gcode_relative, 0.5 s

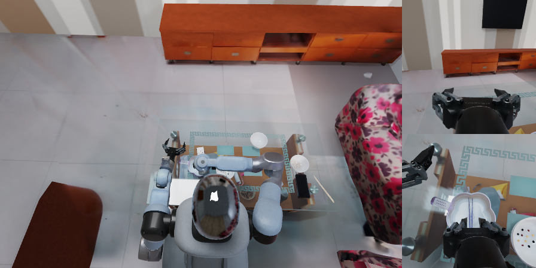R 398 53 60, 29 6 -95, 17 -99 -1, 31. L 537 205 147, 95 -16 -28, -16 -99 0, 103. Camera -97 42 1384, 48 1 -88, 3 -100 1

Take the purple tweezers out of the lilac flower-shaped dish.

T1 G91 G1 X5.7 Y6.2 Z-36.0 A-0.3 B-0.3 C0.8 S30.3
